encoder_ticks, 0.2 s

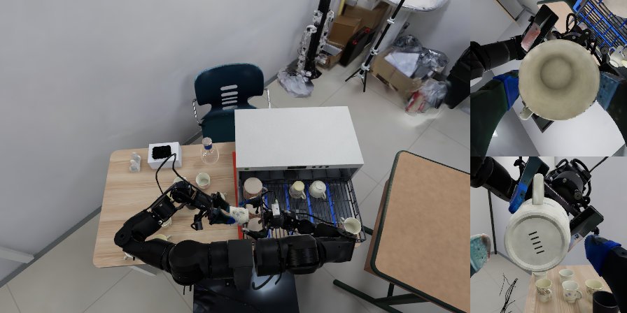R joints 16 54 -63 100 20 35 60, 163 -6 325, 2 91 42, 100 -2 -2, 85. L joints -55 -61 60 114 56 26 -66, 164 24 333, -34 -84 -43, 75 3 -66, 65. Camera -129 16 1263, 50 -2 -87, -7 -100 -2
2233,2666,1326,3185,2276,2442,2727,85,1417,1357,2732,3342,2690,2348,1293,65

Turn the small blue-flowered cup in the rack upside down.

2234,2667,1328,3191,2281,2441,2721,85,1417,1357,2732,3342,2690,2348,1293,24
